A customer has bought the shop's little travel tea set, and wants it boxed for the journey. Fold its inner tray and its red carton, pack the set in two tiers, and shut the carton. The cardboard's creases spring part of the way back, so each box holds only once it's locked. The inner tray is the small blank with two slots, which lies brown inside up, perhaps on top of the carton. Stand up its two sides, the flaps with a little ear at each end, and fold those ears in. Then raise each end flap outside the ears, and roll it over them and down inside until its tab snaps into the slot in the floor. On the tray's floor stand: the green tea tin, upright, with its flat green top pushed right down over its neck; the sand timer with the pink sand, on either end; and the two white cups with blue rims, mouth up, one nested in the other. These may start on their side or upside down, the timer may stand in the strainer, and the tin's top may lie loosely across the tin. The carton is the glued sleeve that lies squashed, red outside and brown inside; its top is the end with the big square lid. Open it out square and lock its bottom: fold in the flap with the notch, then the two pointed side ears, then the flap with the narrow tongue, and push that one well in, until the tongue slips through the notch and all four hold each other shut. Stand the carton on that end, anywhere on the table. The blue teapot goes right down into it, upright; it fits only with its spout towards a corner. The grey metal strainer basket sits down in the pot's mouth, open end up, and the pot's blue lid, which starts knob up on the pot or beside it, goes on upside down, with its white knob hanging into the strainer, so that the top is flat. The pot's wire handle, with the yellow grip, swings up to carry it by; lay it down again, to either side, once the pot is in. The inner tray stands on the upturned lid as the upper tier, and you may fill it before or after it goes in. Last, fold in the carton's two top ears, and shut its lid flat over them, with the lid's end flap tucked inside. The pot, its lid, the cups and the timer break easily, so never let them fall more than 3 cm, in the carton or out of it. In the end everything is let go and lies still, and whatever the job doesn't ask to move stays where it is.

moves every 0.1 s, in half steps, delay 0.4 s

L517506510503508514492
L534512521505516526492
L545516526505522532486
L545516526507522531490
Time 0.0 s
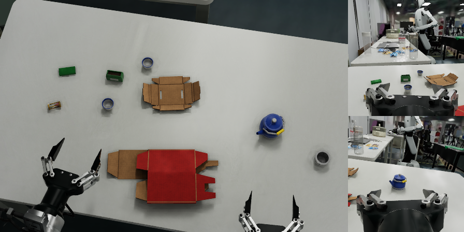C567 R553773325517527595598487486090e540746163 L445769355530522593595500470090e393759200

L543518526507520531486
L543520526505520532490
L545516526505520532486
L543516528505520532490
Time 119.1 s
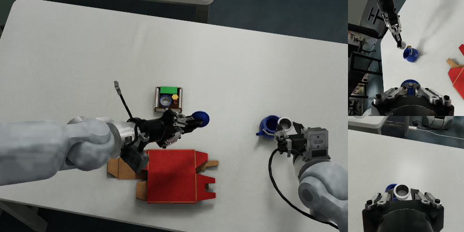C567 R564779369494571570600500509037e618683253 L514770366577554535466580451010e387678312

R504522498 L486504503523520506491e491506495
R504524498 L488506505517514504491e492510497
R502526498 L496504500512510501491
R502524496 L498502502510508501491
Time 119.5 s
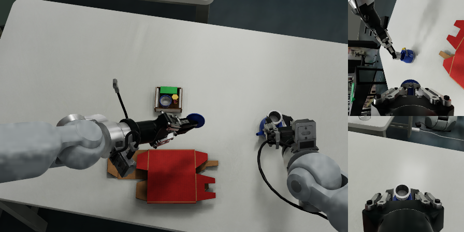C567 R559780372493571570599500510037e616684259 L511770365579552532457585469010e386676311

R502520496 L496504500508508503491
R502520496 L496504500514512503491
R501524494 L498504502520518502491
R501526492 L498508502518516504491
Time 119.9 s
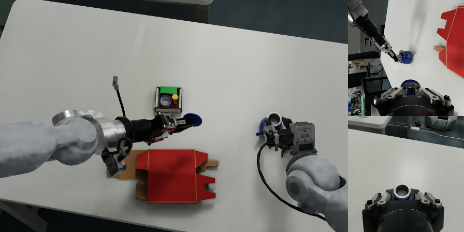C567 R559783372493570571600500510037e616686260 L510770365581550530452587485010e385677310

R503522490 L498506502508506503491
R502506496 L500502500
R502504498
R502504498
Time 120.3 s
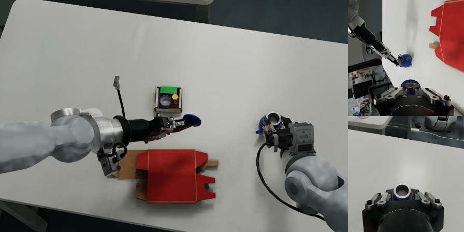C567 R559785373493570571600500510037e615686261 L509771365583548527450587499010e385677311

R502504498
R500504496
hold
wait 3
R500500500500500500509 L500502500514512501491
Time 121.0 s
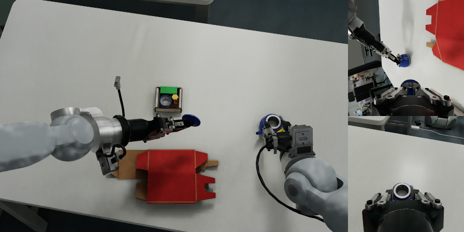C567 R560787372493571570600500510037e615687261 L509772365583548527449586502010e386677311

L500502500526522501491
R500498502500500500514 L496504504530526503491
L496504502531526505491
R500470502 L498504504531524505491
R500442502500500500494 L498502502530524503491
R487426495503498508492 L498502504530524503491
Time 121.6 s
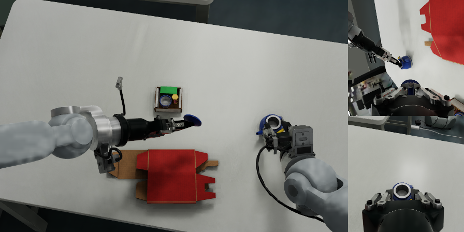C567 R560787372493571570600500510039e615687261 L509771365586546524450585518010e387677312

R476428482503496514494 L496504504532524503491
R460456478504496524500 L498504502532526501491e507514505
R446474483507494531500 L496504502530526501491e507516505
R442490482505492534504e509520467 L498500504530524499491
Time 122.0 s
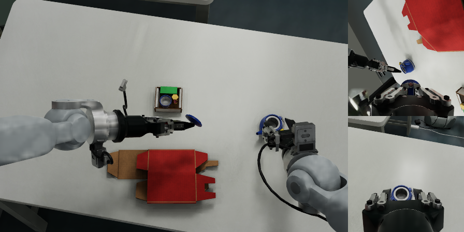C567 R560781371493571570600501510047e616685259 L510771365589543518454576545010e390677313

R446492481505492534500e509522469 L500498504532522499491
R444490483507492535506 L498502502532522501491
R446490483505494534500 L496506500532524501491
R448492481505494534505 L498504504532524499491
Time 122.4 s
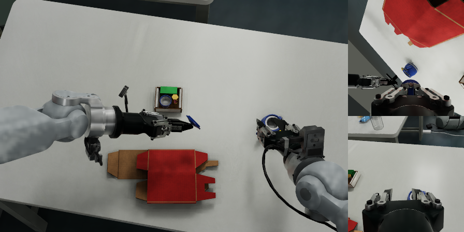C567 R551773368478566572597518514043e619685251 L509772364591540510464563569010e392679314

R446490483505492534500 L498506504532522499491
R450494481505492534505 L496504502532520499491
R450496485505494534500 L496504500532522499491
R471502489502496520500 L498504502518512500491
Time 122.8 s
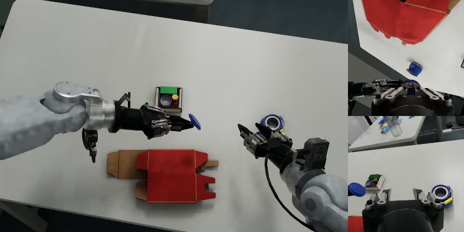C567 R539771364458555573589541521049e620688247 L509771364593538504479545587010e395679316

R475502490502496516500 L498504504516510498491
R471494493504496520500 L498502500520512498491e496516500
R467498491502496520500 L498504500520512500491e494518499
R483502496501498512500e498518502 L500498504510506499491
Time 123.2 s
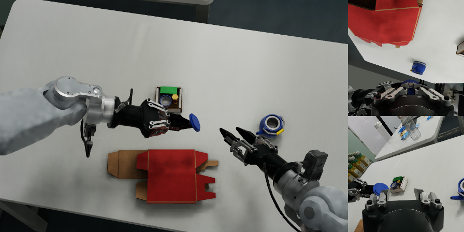C567 R528769360443540572576559527053e620691247 L509771364593536498492525597010e398681317

R487500495501498510505e498516500 L500498504508506497491
R486496497501498510505 L500500500510506499491
R486496499501498510500 L500502500510506499491
R486494499503498510500 L500500500510506499491e487518495
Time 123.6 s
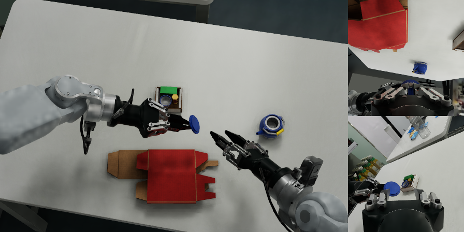C567 R522768359437531571567567530054e619693249 L509772364593536495500513599010e398683318

R488496499503500508500 L500500502508506499491e483522494
R486498497501500508500 L500498504508502497491
R484496498501498510500 L500498504508504499491
R492496501503498506500
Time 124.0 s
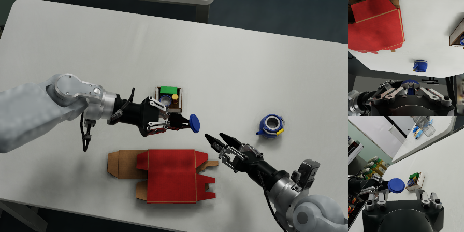C567 R519768357434526570562572532058e619695250 L509772364593536493505507600010e398684318

L498500500516510498491e489518495
R502498504 L500500498528516497491e487526495
L500496504532516495491
L501496506532516495491
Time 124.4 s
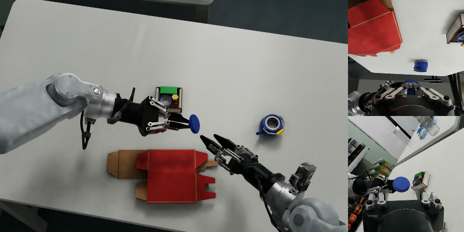C567 R516768356432522570557575533058e618697251 L509772364593536492508502600010e397687317

L500498504518510498491e496518498
Le491516495
hold
hold
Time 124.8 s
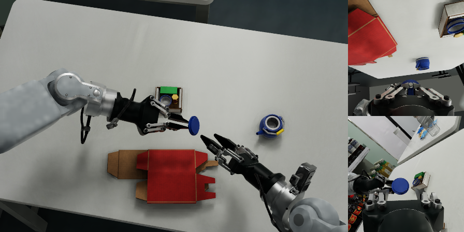C567 R517768357432521570557575533058e618697251 L509772364593536489518483597010e396690317

hold
hold
hold
hold
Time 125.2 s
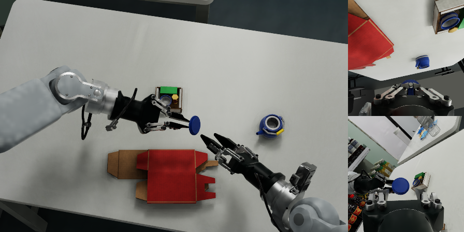C567 R517767357432521570557575533058e618697252 L509772364593536488521478595010e396691317

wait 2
R487502511
R478504518502498500500
R474504521
R484506518
R487506513502500500500
R491506511
R491506511
R491502511
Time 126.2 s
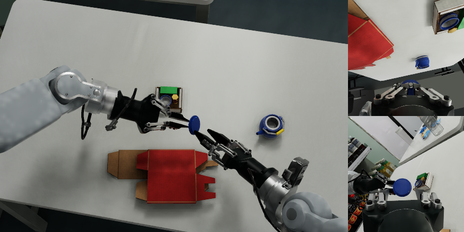C567 R512768360431520569557574535058e616699256 L509772364593536488521478595010e395692316

R491502511
R493504511
R497504506500502500481
R500502504500502500481
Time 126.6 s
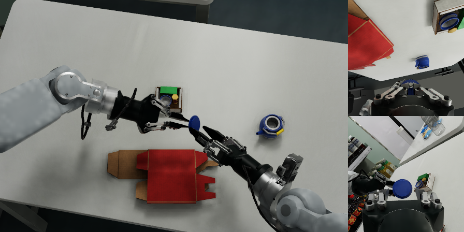C567 R510769362431520569557574536058e615700259 L509772364593536488521478595010e395692316

R500502500498500500485
R500500500498500500494
R500500500500500500494
R500500500500500500494
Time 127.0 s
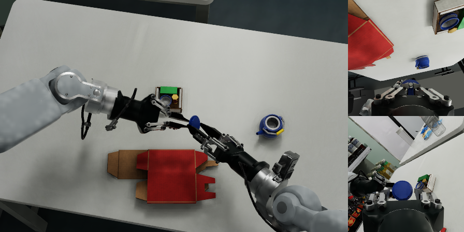C567 R509769364431519570557574536050e614701261 L509772364593536488521478595010e395692316

R500500500500500500504
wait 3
L500500502500500498514
hold
hold
L502500498500500500494
L502500498500500500491
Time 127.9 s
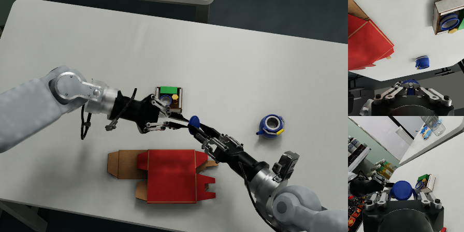C567 R509769364431520570557574535045e614701261 L509772364593536488521478595011e395692316

L500500498500500500493
hold
hold
hold
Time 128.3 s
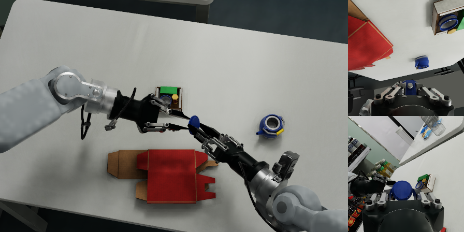C567 R509769364431520570557574535045e614701261 L509772364593535488521478595018e395692316

hold
R500500500500500500490 L500500500500500500512
L500500500500500500512
L500500500500500500509
hold
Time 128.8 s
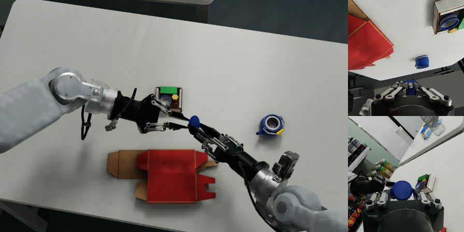C567 R509769364431520570557574535045e614701261 L509772364593535488521478595014e395692316

hold
hold
hold
L472490505
